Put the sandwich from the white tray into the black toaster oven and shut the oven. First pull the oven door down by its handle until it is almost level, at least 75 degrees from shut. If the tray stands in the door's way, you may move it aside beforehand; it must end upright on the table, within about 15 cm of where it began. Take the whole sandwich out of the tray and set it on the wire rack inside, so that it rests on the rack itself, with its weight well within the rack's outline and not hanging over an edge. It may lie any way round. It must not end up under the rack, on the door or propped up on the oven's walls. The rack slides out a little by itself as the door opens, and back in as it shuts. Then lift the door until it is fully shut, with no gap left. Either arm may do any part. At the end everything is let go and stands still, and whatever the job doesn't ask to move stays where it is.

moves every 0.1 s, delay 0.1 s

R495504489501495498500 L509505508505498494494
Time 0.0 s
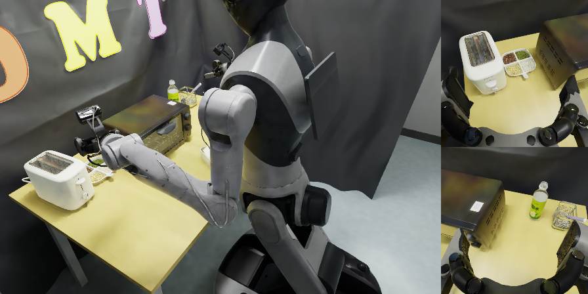C535 R481635608407523527527496596121e593660546 L392637465439531573577499564120e499663412

R491509478501490495500 L517510517510497488494
R489512473501487494500 L523513522512497486490
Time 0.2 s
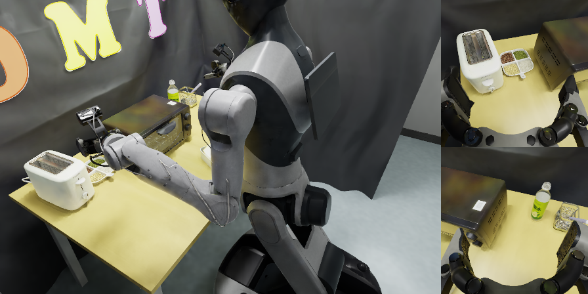C535 R480635605406524523522495597121e593660547 L393638467439531573575491566117e501664414

R489512474501487494500 L523512522512497487493
R489512475501488494500 L524512522512497486489
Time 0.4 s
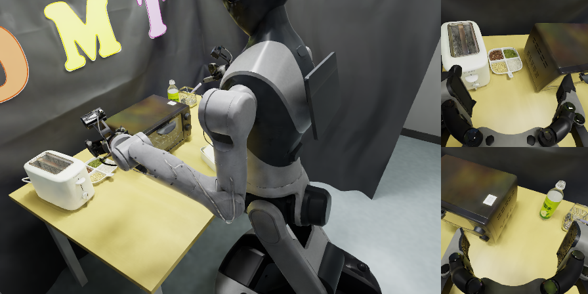C535 R478638599405528514513493599121e594659549 L397641471440531574572478566111e506664418

R489511474501488494500 L523512521512497486492
R489511474501487494500 L523512521512497486489
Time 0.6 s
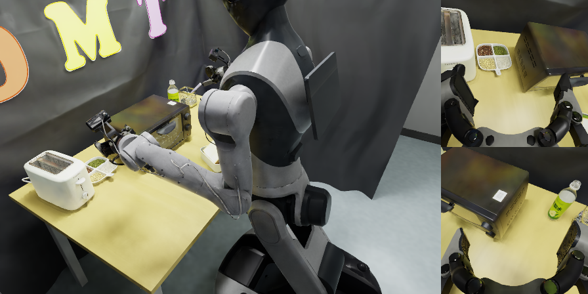C535 R475640594406532506504492600121e594658551 L402643475442530575567466566105e512664423

R490511475502487494500 L523512521512496486493e530495500
R494507486501493496500e498496510 L514507513507498492490e517497484
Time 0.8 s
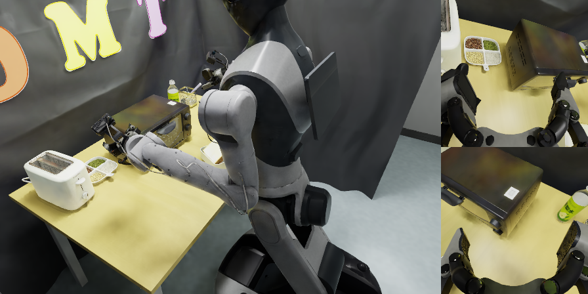C535 R473642589407536498494491599121e594657554 L406645479442529576561453564099e517663425

R496507486501493496500 L516510514506499492493
R497505491501495498500e499497506 L510506509505499494495e510498488
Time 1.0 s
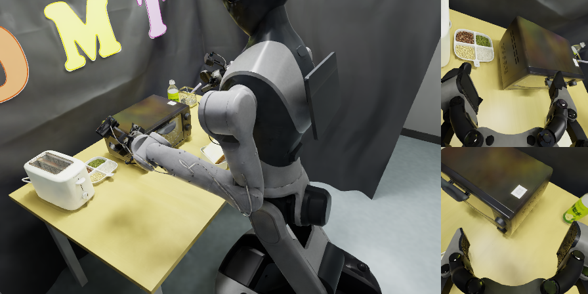C535 R472643586408538494490491599121e593656556 L408647481443529577558448563095e520662423

R497507487501492497500 L515507513508498492500e515496489
R498511483501489495500 L519510516509497489494
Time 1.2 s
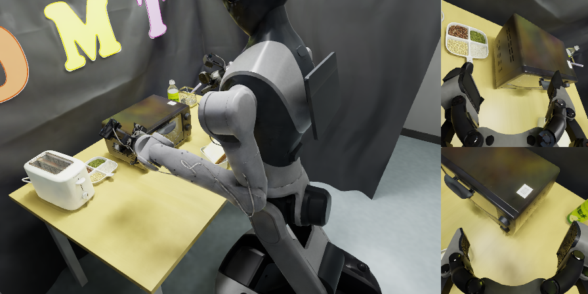C535 R472645584409540491486490599121e593655557 L410648483443528577554442561091e523662422

R499508489501493496500e498495509 L516509514507499491494e514496493
R499509490501493496500 L515507514507499492500e512496489
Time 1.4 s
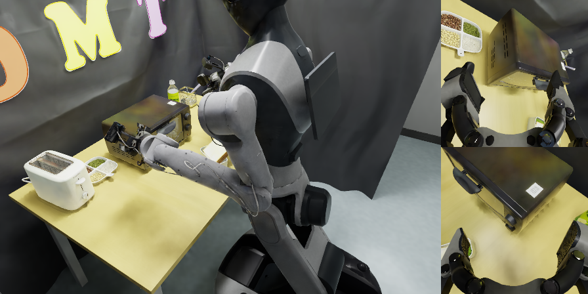C535 R471647580411542484478491597121e593654559 L413650486443527578548435558089e527660422

R501512485501489495500 L519511517509498489492
R501509490501493496500e499494509 L515508513507499491493e512495493
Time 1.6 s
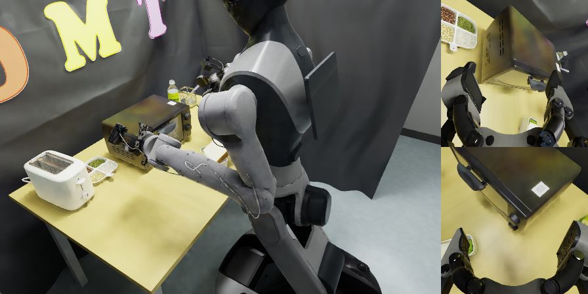C535 R471648578413545480473490596121e593653561 L415651488443526578544430556085e529660419

R502509492501493496500 L514508513507498491500e511495490
R505513488501489495500 L519512517509497489493
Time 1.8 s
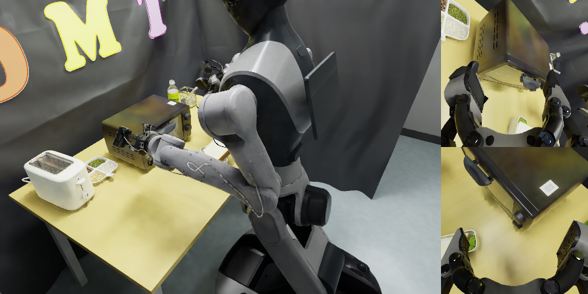C535 R471651575416548474465491593121e593651563 L419653492444525579537422551079e533658419

R507516487501488494500 L525514522512497486493
R505510493501493496500e502491510 L515510513508498491490e509495490
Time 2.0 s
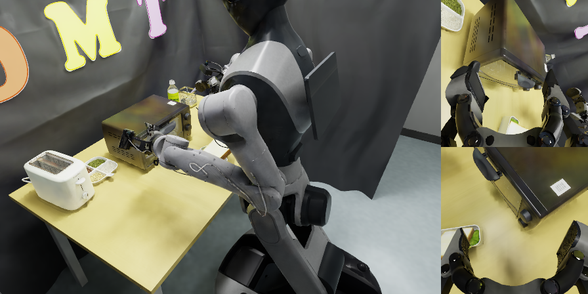C535 R472653572420551467457492590121e593650565 L423655495444524580529416546075e536657419

R507510494501493496500e504488512 L514509513507498491493e504497484
R511514491501489495500 L520512517509498488500
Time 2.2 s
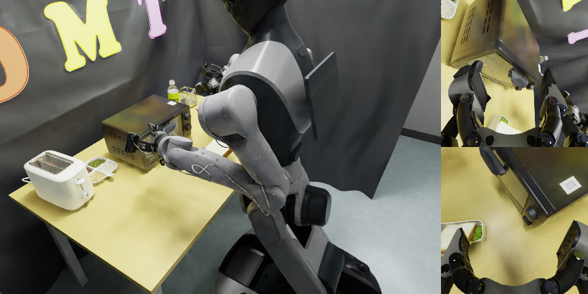C535 R473655570424553463452492588121e593648568 L426657498444522580523412541069e539655418

R508511495501493496500e502490510 L516509514507499491493e507496494
R508511496501493496500 L515510513507498491493e505496491
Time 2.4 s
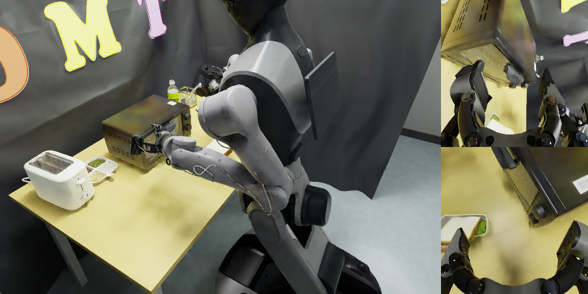C535 R475657568427555459447493584121e594646569 L429659501444522580517408536067e540654417

R512514493502489495500 L519512517509498489495
R509512496501493496500e501488510 L516510513507499491493e505496495
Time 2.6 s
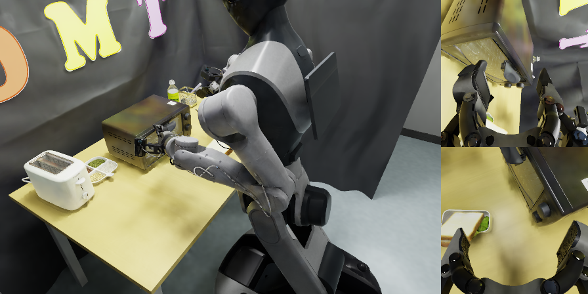C535 R477660566432558454441494580121e594644571 L432661503444520580509405530061e541654415

R509511496501493496500e502486511 L514509513507498491494e503497493
R507508497501495497500e500491508 L510506509504499494500e499500490
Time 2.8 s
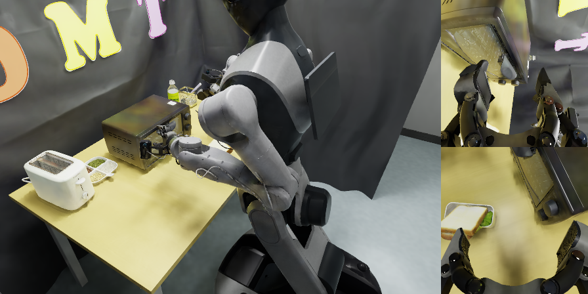C535 R479662565436560451436495577121e594642573 L434662506444519581503403525057e543653415

R509511496501493496500 L516510514507499491500
R506507497501494497500e498493506 L510506509505499494494e500499493
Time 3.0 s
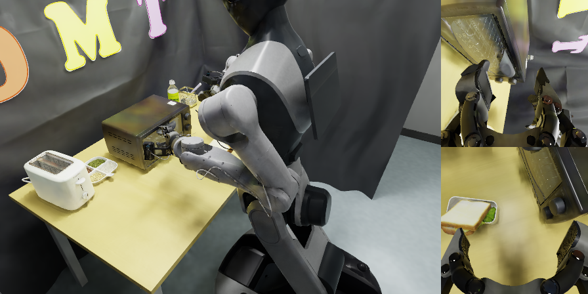C535 R480664565439561450434496575121e595640575 L436664508444520581499403523055e543652414

R503504500e499495504 L507505505502500497494e493503487
R506507497501495497500 L506506510503499496500
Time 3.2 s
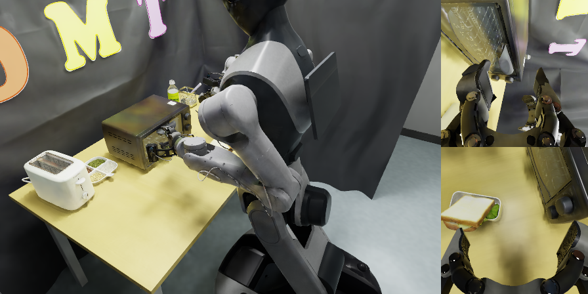C535 R482666564443563447430497572121e594639576 L438665510444519581493402518052e543652413

R506507496500495497500e499494505 L506506511503499496500e494503496
R503504499e500496503 L504502507e489505489
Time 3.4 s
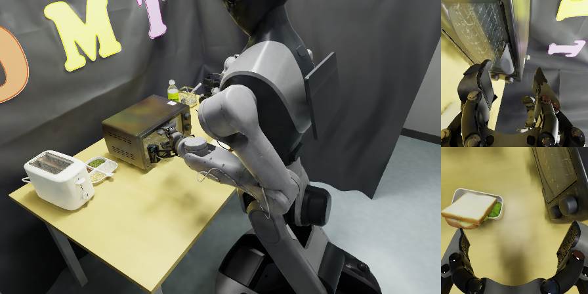C535 R483667563446564445428498569121e594638577 L439667511444519581490402516050e542653411

R507507497500494498500 L506506511503500496500
R506507496500494498500 L506512522504500495500
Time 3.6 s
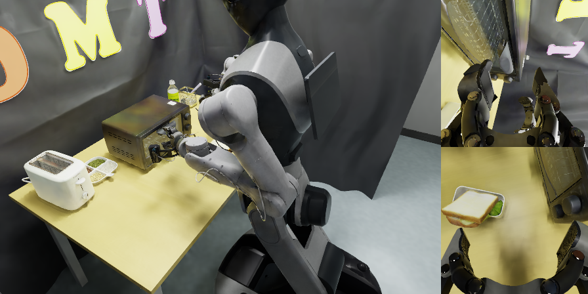C535 R483668562448564444426499567121e594636578 L440667513444518581488402514050e540653410

R505506503502498497500e500492505 L503509517503500497500e490506503
L499506515e487507500
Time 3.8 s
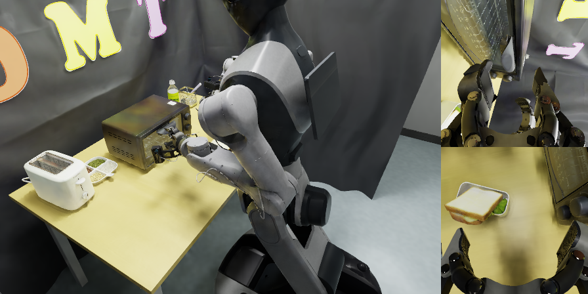C535 R485669561451566442424500565121e594633580 L441670516444518581485402512050e539654412

L500508515501500499500
L500508517
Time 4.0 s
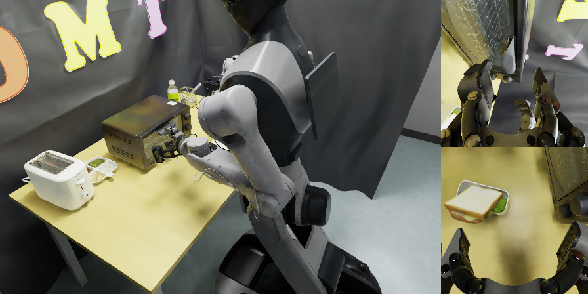C535 R485669562452566443424500565121e594633580 L441671519444518581484402511050e537655412

Re502491504 L498507514
Re503489506 L498505512e486507501
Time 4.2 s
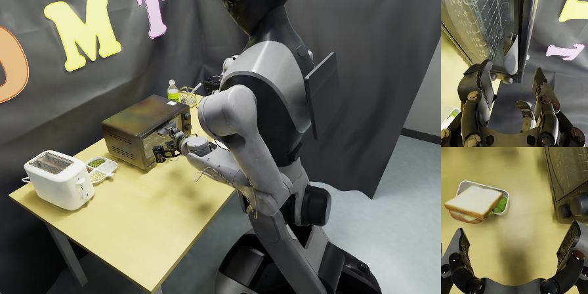C535 R485669561451566442424500565121e594632581 L441673522444518581483402510050e536656414

R501501501 L498504509e486506497
L499504508
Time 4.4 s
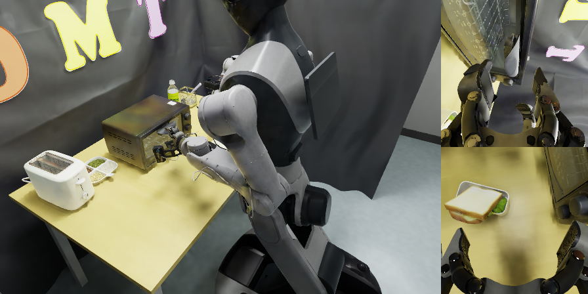C535 R485669562451566442424500565121e594631582 L440674524444518581483402510050e534657415

L499504507
Re503488505 L499503507
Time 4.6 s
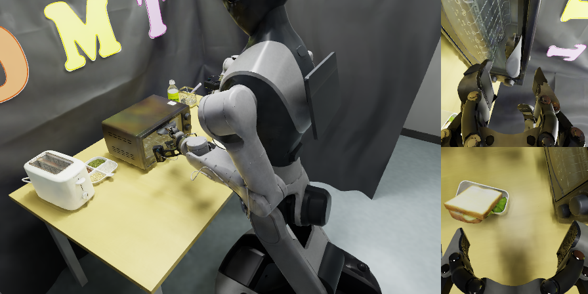C535 R485669562452566443424500565121e594631582 L440675525444518581484402510050e532658414

Re503486506 L499502507
R502501502 L499502506e491504499
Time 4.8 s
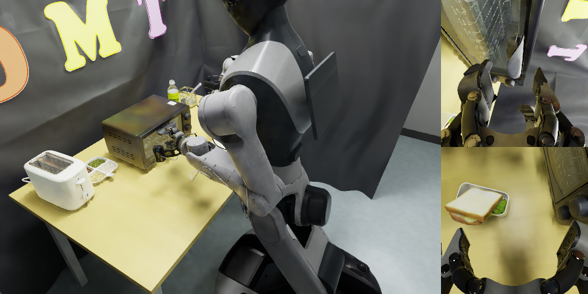C535 R484669561451566442424500565121e594629583 L440676526444518581483402510050e531659415

L500501504e492503497
L501500502
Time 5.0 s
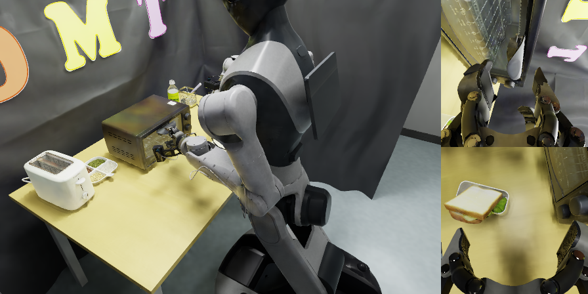C535 R485669562452566443424500565121e594628583 L439676527444518581483402510050e530659415

hold
hold
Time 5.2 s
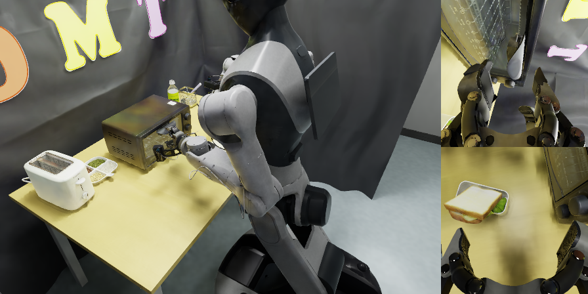C535 R485669562451566443424500565121e594628583 L440676528444518581484402510050e530659415

hold
hold
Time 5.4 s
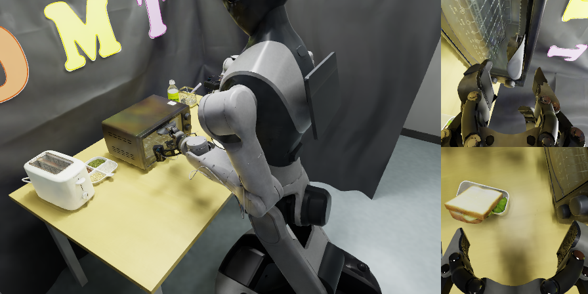C535 R485669562452566443424500565121e595627583 L440676528444518581484402510050e529659415

hold
hold
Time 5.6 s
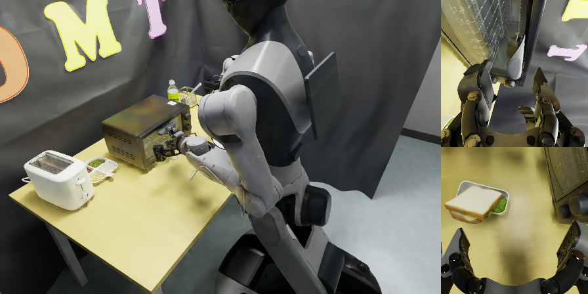C535 R485669562452566443424500565121e595627583 L440676528444518581484402510050e529659415

R508506489503500500500
R516513478506500499500
R518513476505499498500
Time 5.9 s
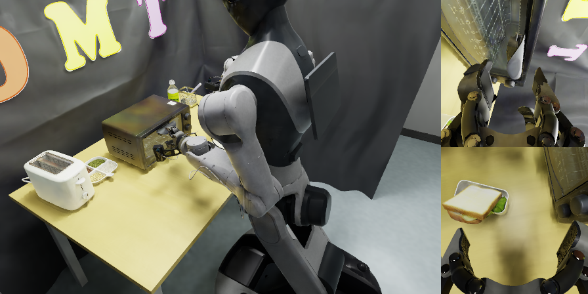C535 R485670561451567445424498565121e596627583 L440676528444518581484402510050e529659415

R519513476506499498500e515478502
R521514474507499499500e515471503
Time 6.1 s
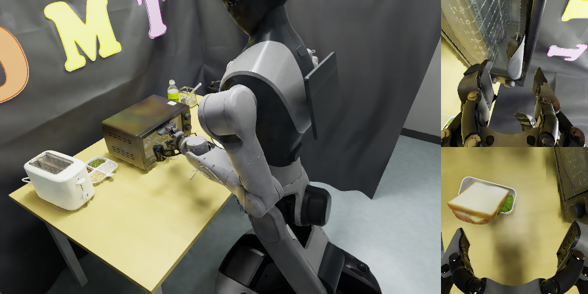C535 R489673556452570447424497565121e599625582 L440676528444518581484402510050e529659415

R521513476506497498500
R521514476505498497500
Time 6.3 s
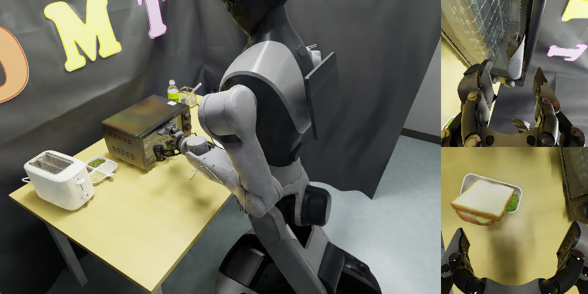C535 R493676550452573452424492564121e603618583 L440676528444518581484402510050e529659415

R518513477506499498500
R519512476505498498500
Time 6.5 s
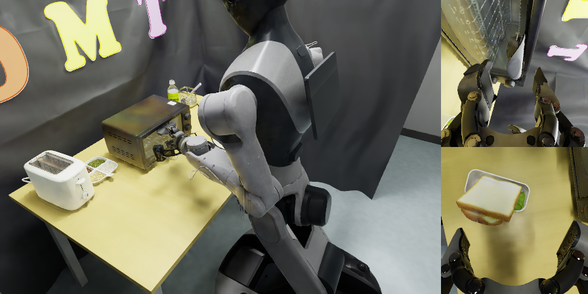C535 R496678546453576455424490564121e604615583 L440676528444518581484402510050e529659415

R512507485e502486503
R510506488502499499500e500488503
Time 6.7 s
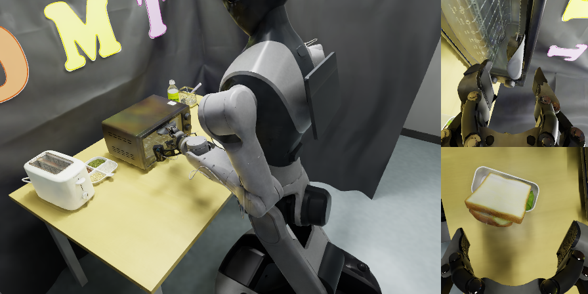C535 R499680542454577457423489563121e605613583 L440676528444518581484402510050e529659415

R510507490503500499500
R511506487502499499500
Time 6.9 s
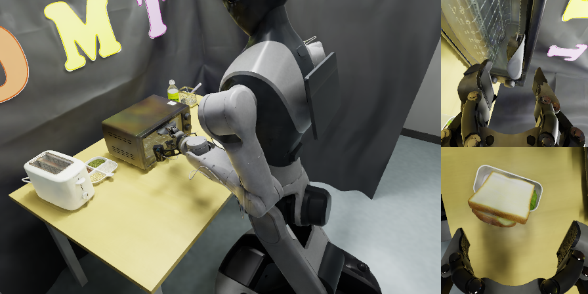C535 R500681542454578458423488563121e605611584 L440676528444518581484402510050e529659415

R509505490502499499500
R506504491502499499500e502503498
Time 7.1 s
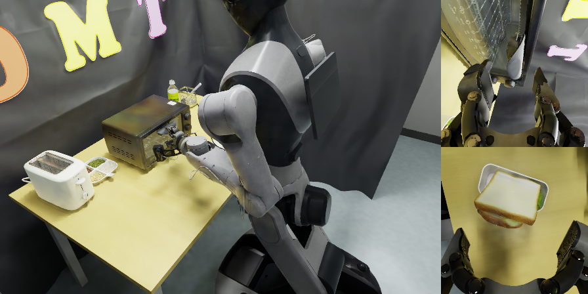C535 R502683539454579460423487562121e605609584 L440676528444518581484402510050e529659415

R505504493e503505497
R504502493501500500500
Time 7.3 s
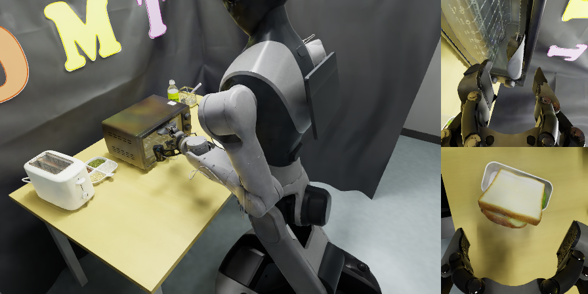C535 R503684537455580461422487562121e605609584 L440676528444518581484402510050e529659415

R504503494
R505503493502499500500
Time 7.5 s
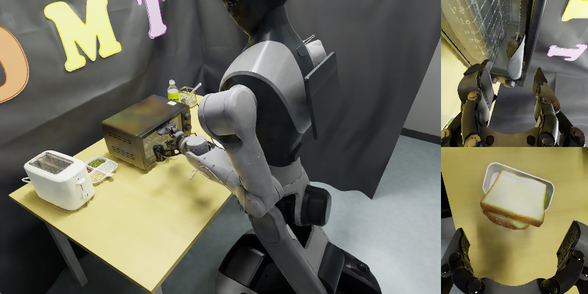C535 R504684537455580461423486562121e605609584 L440676528444518581484402510050e529659415

R504502495
R503501496
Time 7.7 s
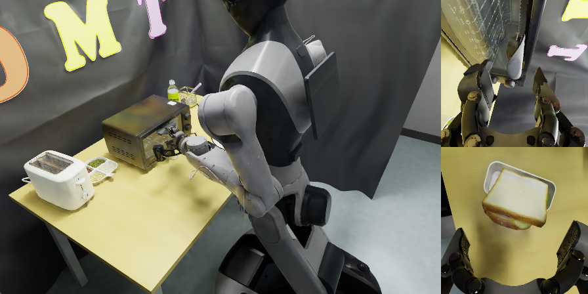C535 R504684536455581463422485561121e605609584 L440676528444518581484402510050e529659415

Re501503498
hold
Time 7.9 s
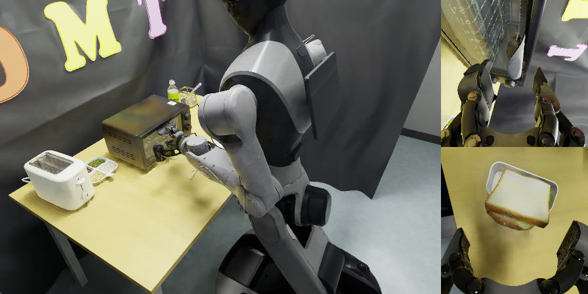C535 R505685535455581462422485561121e605609584 L440676528444518581484402510050e529659415

hold
hold
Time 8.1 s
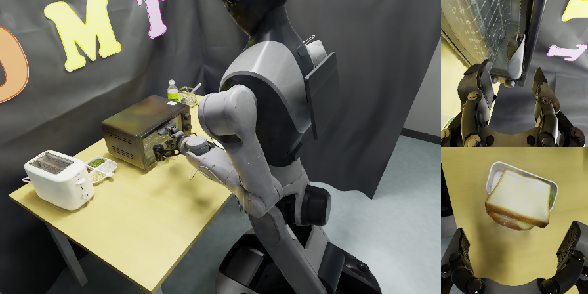C535 R505685535455581462422485561121e606610584 L440676528444518581484402510050e529659415

hold
R498504499499507500500
R495508498498514500500
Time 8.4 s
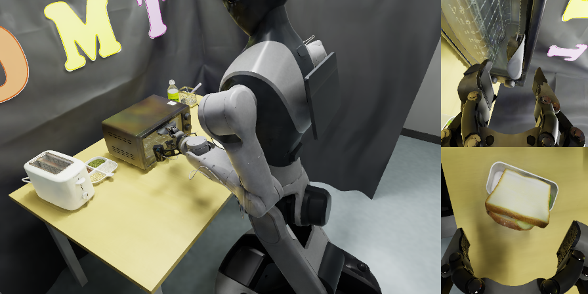C535 R505685535454581463423485563121e606611583 L440676528444518581484402510050e529659415

R495511494497516500500
R495511494497516500500
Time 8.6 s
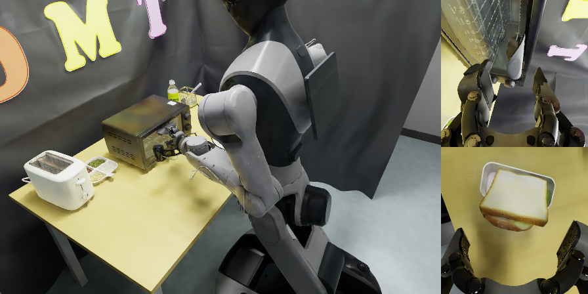C535 R504687536450581468431485571121e608614581 L440676528444518581484402510050e529659415

R493511494498514500500
R492512493498512500500
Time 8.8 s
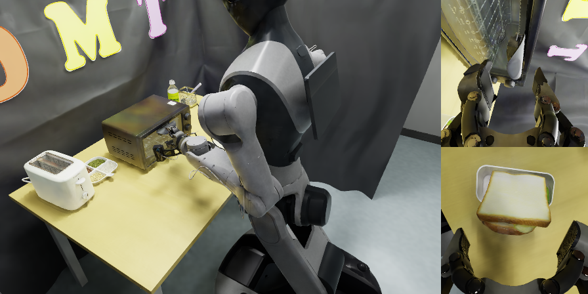C535 R503690535447581473439486578121e609620578 L440676528444518581484402510050e529659415

R487515492498507501500
R485520493498502501500
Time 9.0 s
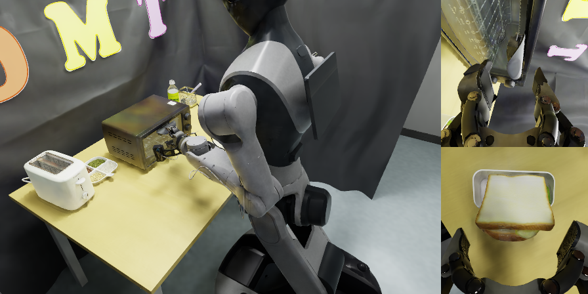C535 R501691534446581476444486582121e610625575 L440676528444518581484402510050e529659415

R486518494
R488515495
